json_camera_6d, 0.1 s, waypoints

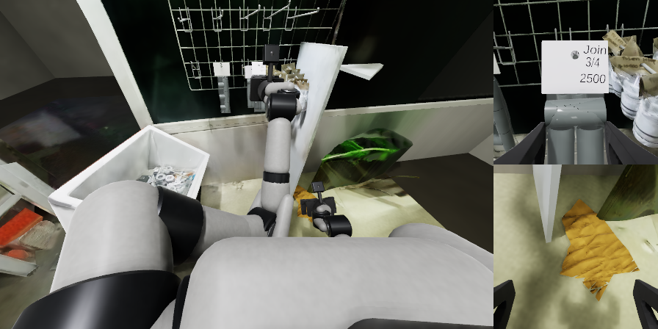R 309 172 682, 14 -6 99, 98 -13 -15, 89. L 47 -288 519, -16 -66 73, 99 -8 14, 42. Base. Camera 918, 0 -70 -71
{"right": {"position": [0.309, 0.172, 0.682], "rotation": [-0.136, -0.990, -0.037, 0.981, -0.129, -0.146], "gripper": 0.089}, "left": {"position": [0.047, -0.288, 0.519], "rotation": [0.038, -0.747, -0.664, 0.987, -0.077, 0.144], "gripper": 0.042}, "base": [0.000, 0.000, 0.000]}

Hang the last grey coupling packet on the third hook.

{"right": {"position": [0.309, 0.172, 0.682], "rotation": [-0.137, -0.990, -0.037, 0.980, -0.130, -0.149], "gripper": 0.089}, "left": {"position": [0.049, -0.289, 0.529], "rotation": [0.021, -0.742, -0.670, 0.988, -0.086, 0.126], "gripper": 0.039}, "base": [0.000, 0.000, 0.000]}
